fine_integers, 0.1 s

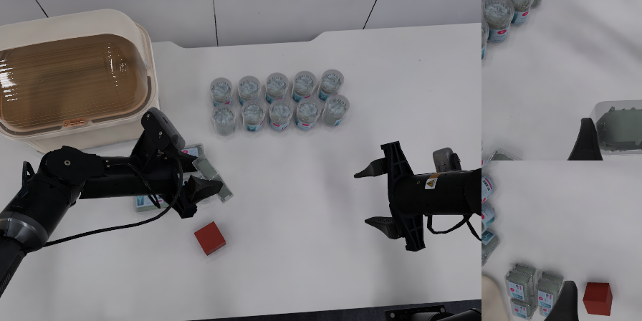R 227 -203 221, 24 38 -89, -94 -15 -31, 72. L 283 70 247, 15 -77 -61, -81 -45 37, 56. Camera 85 28 845, 34 -3 -94, -9 -100 0
22742,-20332,22117,-20846,16865,749,7248,28316,6999,24664,20957,-10039,6767,5556

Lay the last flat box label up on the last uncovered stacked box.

21649,-24400,20307,-21880,17391,-829,7244,28409,7962,23770,21425,-8335,5840,5016
